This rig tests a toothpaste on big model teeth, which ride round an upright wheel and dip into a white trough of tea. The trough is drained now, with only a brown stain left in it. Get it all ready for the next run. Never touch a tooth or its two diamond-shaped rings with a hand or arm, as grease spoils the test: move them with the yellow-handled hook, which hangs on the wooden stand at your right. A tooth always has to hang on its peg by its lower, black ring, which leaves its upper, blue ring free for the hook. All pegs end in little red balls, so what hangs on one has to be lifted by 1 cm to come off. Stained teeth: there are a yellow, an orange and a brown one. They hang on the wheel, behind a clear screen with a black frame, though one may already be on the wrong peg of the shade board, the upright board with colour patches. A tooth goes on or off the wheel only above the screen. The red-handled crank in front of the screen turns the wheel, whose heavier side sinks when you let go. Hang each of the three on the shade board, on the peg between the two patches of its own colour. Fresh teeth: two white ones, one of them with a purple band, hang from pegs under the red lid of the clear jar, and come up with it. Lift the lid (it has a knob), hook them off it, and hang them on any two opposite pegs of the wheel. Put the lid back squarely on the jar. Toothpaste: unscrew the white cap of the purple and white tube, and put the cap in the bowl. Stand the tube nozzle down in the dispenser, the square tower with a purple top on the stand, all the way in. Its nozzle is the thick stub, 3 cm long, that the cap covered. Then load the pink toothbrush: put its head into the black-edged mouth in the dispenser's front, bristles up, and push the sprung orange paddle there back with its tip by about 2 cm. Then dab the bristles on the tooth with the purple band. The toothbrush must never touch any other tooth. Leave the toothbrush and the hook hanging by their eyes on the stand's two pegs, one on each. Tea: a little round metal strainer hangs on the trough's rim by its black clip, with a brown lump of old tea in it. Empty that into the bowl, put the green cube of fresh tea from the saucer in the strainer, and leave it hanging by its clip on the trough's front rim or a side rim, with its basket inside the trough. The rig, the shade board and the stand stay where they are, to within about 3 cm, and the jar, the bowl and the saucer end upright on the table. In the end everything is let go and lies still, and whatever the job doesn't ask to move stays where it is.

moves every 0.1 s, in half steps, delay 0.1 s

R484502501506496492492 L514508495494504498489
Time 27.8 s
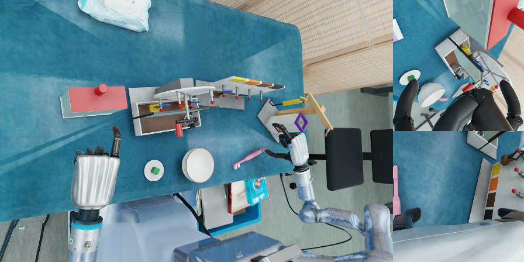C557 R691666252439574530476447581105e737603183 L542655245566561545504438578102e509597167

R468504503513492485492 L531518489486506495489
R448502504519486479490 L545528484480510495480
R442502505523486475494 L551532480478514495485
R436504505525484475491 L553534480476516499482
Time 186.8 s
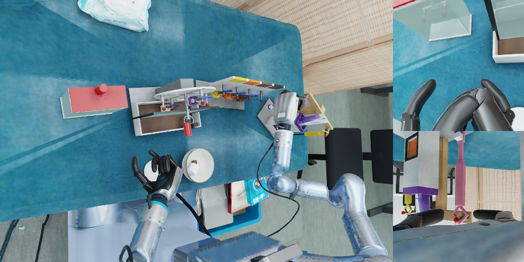C557 R703651283588543521476501597040e712614208 L570670240454575547589542520056e518578200

hold
hold
hold
hold
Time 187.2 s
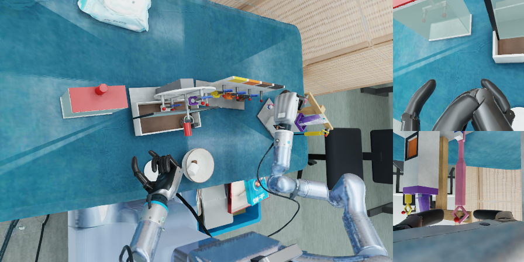C557 R703651283588543521476501597040e712614208 L570670240454575547589542520056e518578200

hold
hold
hold
hold
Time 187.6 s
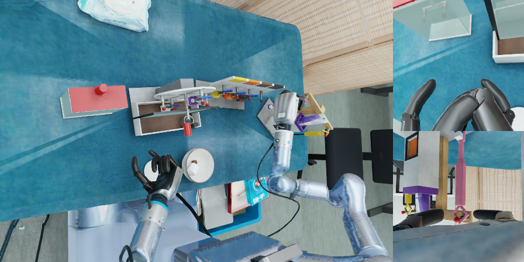C557 R703651283588543521476501597040e712614208 L570670240454575547589542520056e518578200

hold
hold
hold
hold
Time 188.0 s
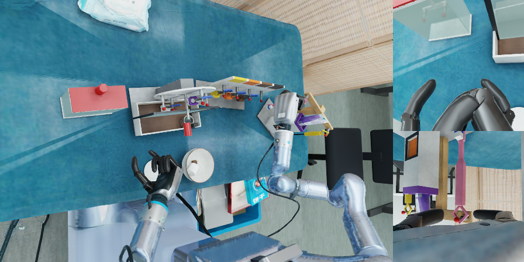C557 R703651283588543521476501597040e712614208 L570670240454575547589542520056e518578200

done
